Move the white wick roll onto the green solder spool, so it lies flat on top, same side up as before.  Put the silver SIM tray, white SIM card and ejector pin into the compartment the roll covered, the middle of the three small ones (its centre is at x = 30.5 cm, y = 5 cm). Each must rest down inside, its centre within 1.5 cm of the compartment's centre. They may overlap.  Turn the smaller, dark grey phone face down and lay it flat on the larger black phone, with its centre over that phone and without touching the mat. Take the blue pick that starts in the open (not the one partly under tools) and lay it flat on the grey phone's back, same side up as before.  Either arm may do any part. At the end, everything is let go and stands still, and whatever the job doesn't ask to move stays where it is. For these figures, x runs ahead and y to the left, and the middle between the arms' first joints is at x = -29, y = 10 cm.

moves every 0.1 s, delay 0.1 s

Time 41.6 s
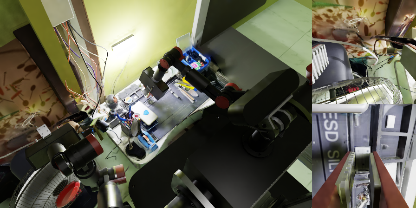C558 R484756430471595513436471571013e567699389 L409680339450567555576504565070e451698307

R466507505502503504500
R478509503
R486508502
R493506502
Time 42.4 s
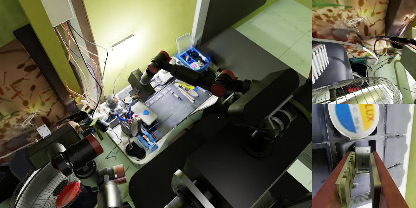C558 R470761432467593516441466573013e561688394 L409680339450567555576504565070e451698307

hold
R500502500
R500503500
R500502500
R499502500
hold
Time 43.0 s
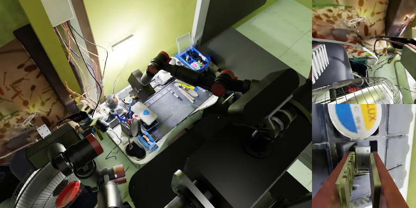C558 R470762432467593516441466573013e561687394 L409680339450567555576504565070e451698307

hold
hold
hold
R500499500500500500514
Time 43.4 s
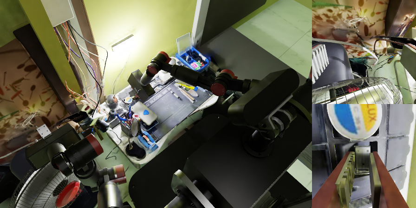C558 R470762432467593516441466573013e561687395 L409680339450567555576504565070e451698307

R500498500500500500505
R503494500499502500500
R506490499499503500500
R517487501497511498500
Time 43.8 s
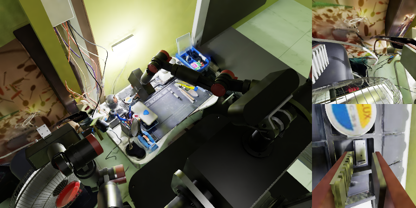C558 R471760433467593516443466575018e561688394 L409680339450567555576504565070e451698307

R528487501494518496500
R539491503491527494500
R548495504489534492500
R551495506489536491500
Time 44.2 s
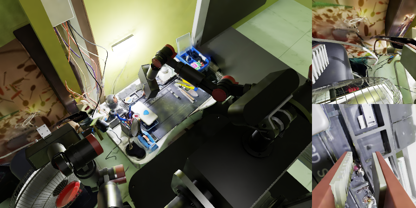C558 R484755433479597515470479593018e563692392 L409680339450567555576504565070e451698307

R553497506488537491500
R545499505489532493500
R538502504491528494500
R524505504494518495500
